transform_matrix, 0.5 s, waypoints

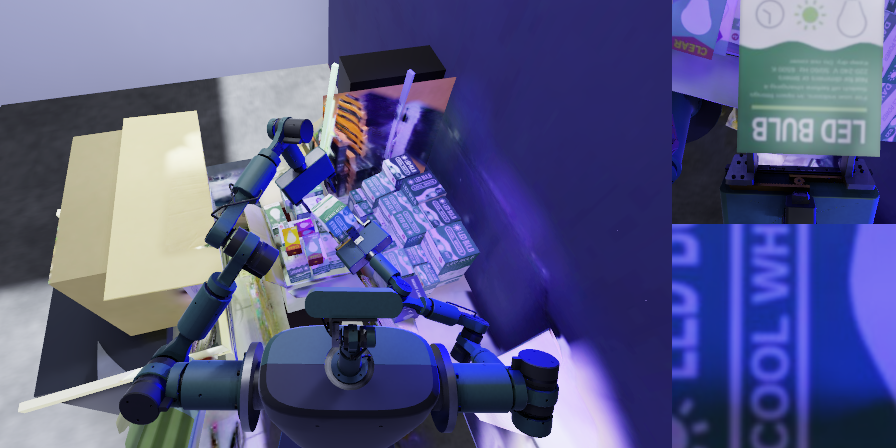R 484 -2 411, 81 55 -20, 59 -76 29, 78. L 518 70 505, -3 -36 -93, 61 -74 27, 86. Camera -125 41 1369, 54 -2 -84, 1 -100 2
right matrix: -0.003 0.586 0.810 0.484 0.350 -0.758 0.550 -0.002 0.937 0.286 -0.203 0.411; gripper: 0.078
left matrix: 0.791 0.611 -0.028 0.518 0.563 -0.745 -0.358 0.070 -0.240 0.268 -0.933 0.505; gripper: 0.086

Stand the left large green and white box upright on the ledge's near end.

right matrix: 0.153 0.341 0.928 0.439 0.396 -0.881 0.258 -0.135 0.905 0.328 -0.270 0.400; gripper: 0.071
left gripper: 0.085
